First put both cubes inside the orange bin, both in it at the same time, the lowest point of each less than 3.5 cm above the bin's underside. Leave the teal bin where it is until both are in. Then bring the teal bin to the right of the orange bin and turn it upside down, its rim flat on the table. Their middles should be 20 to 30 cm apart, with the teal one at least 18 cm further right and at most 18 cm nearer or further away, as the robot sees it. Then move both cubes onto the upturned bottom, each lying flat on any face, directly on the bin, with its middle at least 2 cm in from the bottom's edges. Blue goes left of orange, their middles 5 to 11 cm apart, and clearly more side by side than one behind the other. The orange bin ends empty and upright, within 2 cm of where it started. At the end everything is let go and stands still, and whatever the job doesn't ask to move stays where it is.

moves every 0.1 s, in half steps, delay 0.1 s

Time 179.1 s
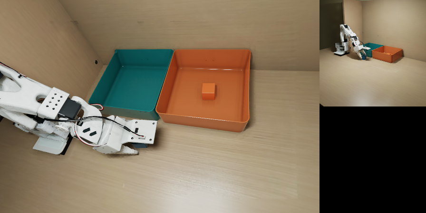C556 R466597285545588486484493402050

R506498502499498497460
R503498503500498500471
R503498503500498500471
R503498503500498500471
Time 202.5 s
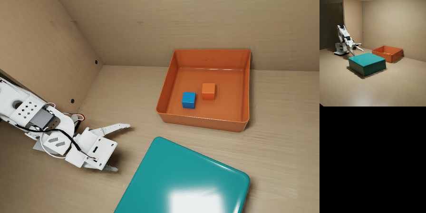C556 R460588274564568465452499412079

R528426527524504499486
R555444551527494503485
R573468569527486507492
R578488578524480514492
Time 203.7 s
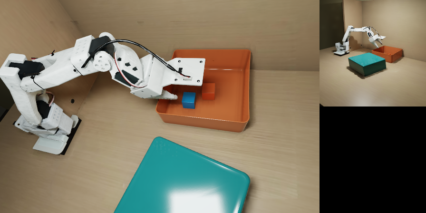C556 R494578307552585502474518405054

R512548512500498511500
R506522502
R499504502
R499494502
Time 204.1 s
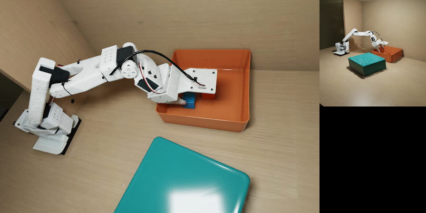C556 R496587309546589502475515405054

R499496502
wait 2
R504512502
R506528502
R507538505
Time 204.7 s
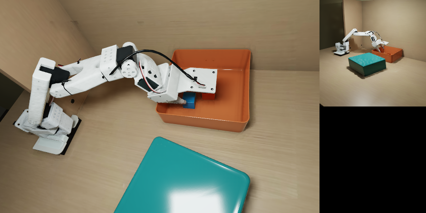C556 R497587309547588502475516405054

R504546506501498503500
R503538503
R502528501
R502512501500500500460
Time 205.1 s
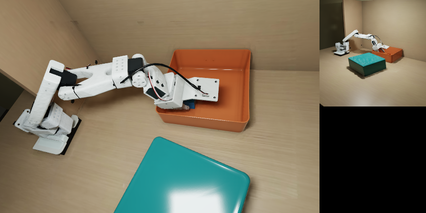C556 R497595310545589503475516404054

R502504501500500500460
R502502501500500500460
R502502501500500500471
R500504500500500500471
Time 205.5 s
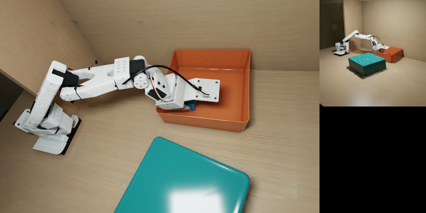C556 R498596310546589503475516404030

R501502498500500500471
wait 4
R496482498
R494462498501502498490
R488430493500502494490
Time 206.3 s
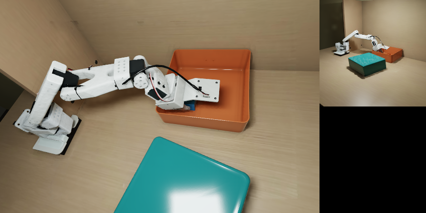C556 R497595310545589503475516404030

R488402488501504487490
R479408461501514492490
R472420437500522496490
R466454404501534503490
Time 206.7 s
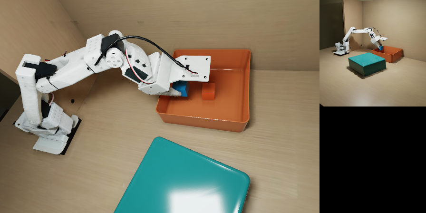C556 R494578308550586502473518405030

R463476390501540507490
R459494385502544510490
R461492386501544503490
R463496390502544501490
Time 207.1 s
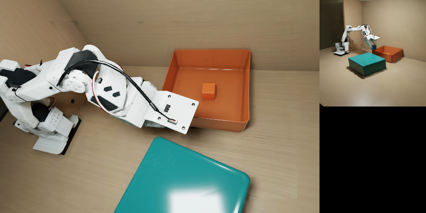C556 R487574286545589489448516416030

R466502393500542500490
R483518426500528500490
R499532461500514500490
R502530484
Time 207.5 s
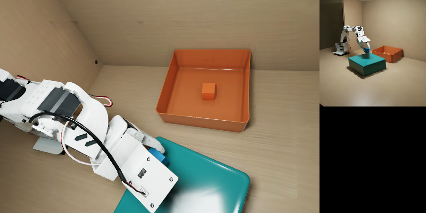C556 R483575269541589480431517430030

R498524490
R495510491
R495502491
R493498486499506497521
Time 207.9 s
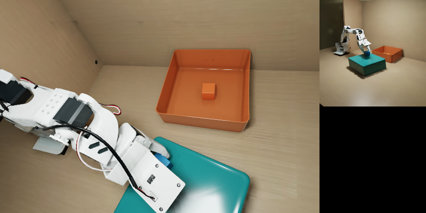C556 R483580269540589480430516430030

R488498482499508497521
R489500485500508500519
R496496490499504497505
R497494492
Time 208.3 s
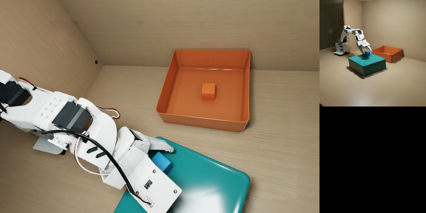C556 R482581268540590480429516432049

R497494492
R497496492
R497496492
R498496495
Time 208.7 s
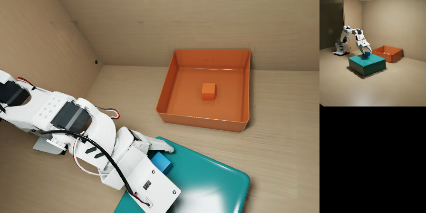C556 R482580267540589479429516432049

R498498495
hold
hold
hold
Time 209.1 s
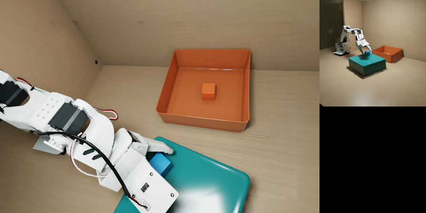C556 R482580267540589479428517432049

hold
R497482503
R493464506
R492440514499496497500
R495422524496492494500
R518450557491474485500
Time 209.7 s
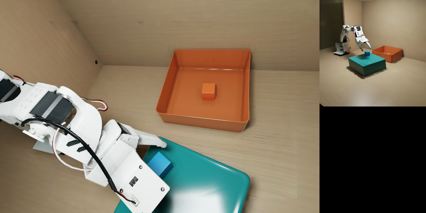C556 R480572268541589479428517432049

R541488584486458477500
R549514607487448479500
R544516603491452481500
R543518605492456482500
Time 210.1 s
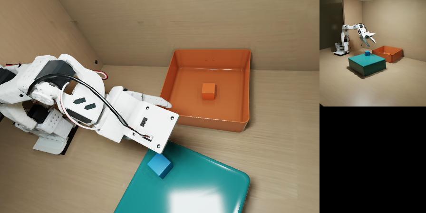C556 R487568283559579485451520415049

R544522603496460483500
R545528601497462486500
R543536600499464487500
R543550579500474489500
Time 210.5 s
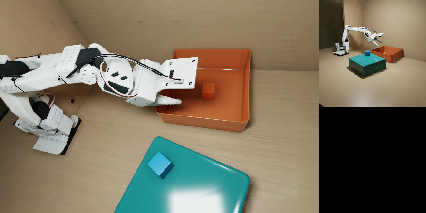C556 R497573302571570500477523405049

R543562559500482494500
R531560535499488497500
R521546524498492499500
R512520514
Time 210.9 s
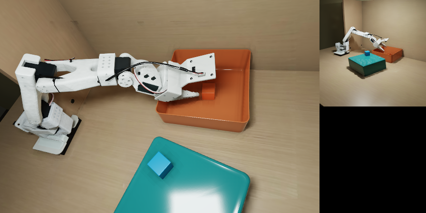C556 R504584311573567507487523404049

R504508512
R501498513
R499500513
R502500512
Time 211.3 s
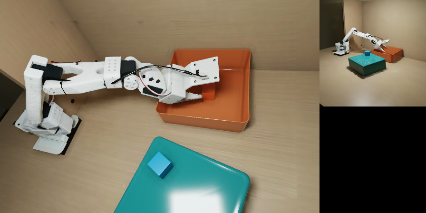C556 R505586311573568507488523404049

R502498512
R499500508
R498502504
R498502504
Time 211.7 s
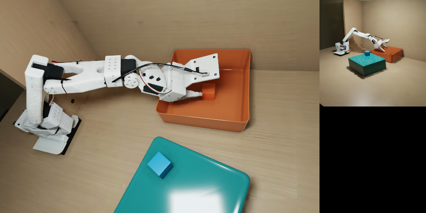C556 R505585312574567508489523403049

hold
hold
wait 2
R507518503
R516534504
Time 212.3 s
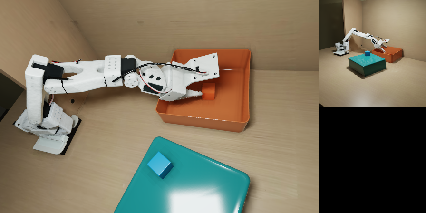C556 R505586313574567508490523403049

R517540505500500500500
R519534506
R517526507
R511524505500500500500
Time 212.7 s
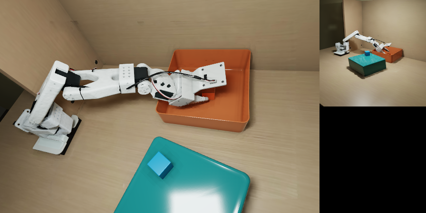C556 R509593314574567509491523403049

R506510500500500500460
R501502498500500500460
R500500500500500500462
R498500499500500500470
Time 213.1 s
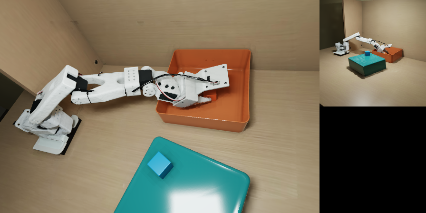C556 R510595315574566509491523403031

R501498498500500500470
R498502499499500502470
hold
hold
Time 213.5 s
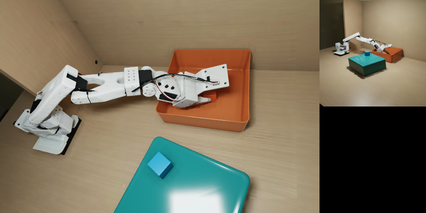C556 R510595315574566509491523403031

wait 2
R493482497
R483464493500502500490
R470432488501504498490
R464408483502504496490
R459406463502512496490
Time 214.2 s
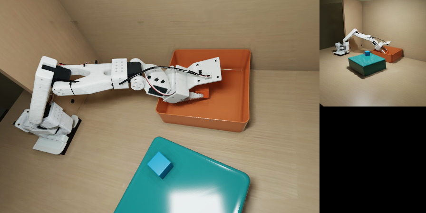C556 R505586314573568509491523403031

R452418443500518500490
R453448409502530501490
R456464391501538498490
R456478382502542501490
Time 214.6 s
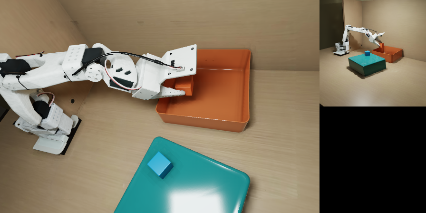C556 R496572302575566500479523405031

R455478384500544500490
R455484384502544501490
R453488383503546499490
R453494383501546498490
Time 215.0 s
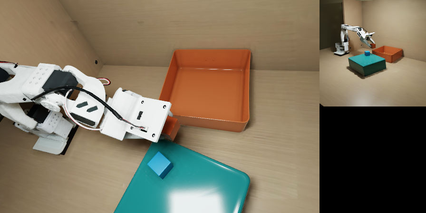C556 R488568278571566478452524415031

R453498383501546498490
R459516394502542501490
R466528404503536499490
R487540438501522498490
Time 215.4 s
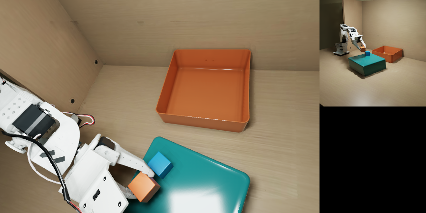C556 R479570257561568460430524433031

R500546470499510497490
R502540490
R496530494
R498512495
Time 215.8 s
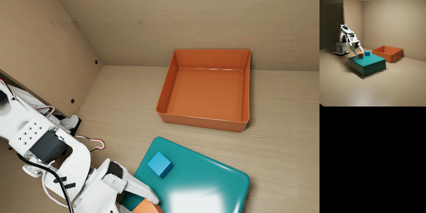C556 R479578251560566456426524437031

R498504495
R493500491500504500520
R488500486500506500520
R488500488501506498518
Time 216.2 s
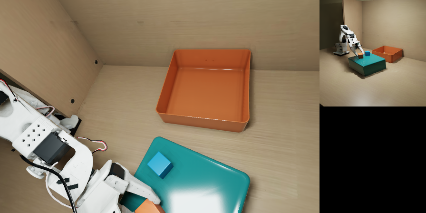C556 R479578251560567456426524437038

R492500492501506498505
R496502494
R497498492
R497498492
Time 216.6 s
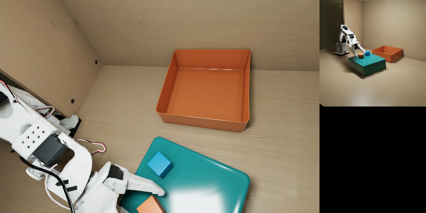C556 R478579251559567456425524438049

R497498492
R496498494
R497500497
hold
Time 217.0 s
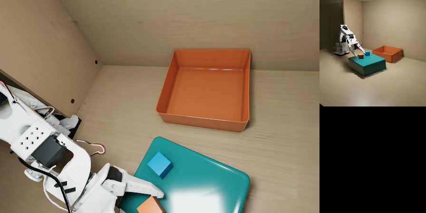C556 R478579250559567455425524439049

hold
R495484502
R492466503
R485440511
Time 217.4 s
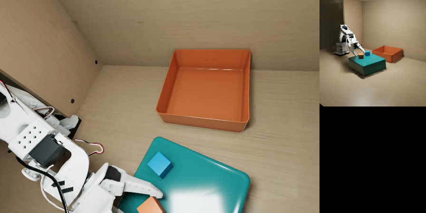C556 R477577250559567454425525439049

R481422520
R466434545497494497514
R454462570498488499514
R460486566501488503515
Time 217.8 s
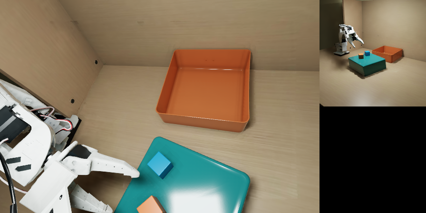C556 R471564255560565453425525439057

R475492550501488503508
R488498530501492503505
R498502514
R501504507
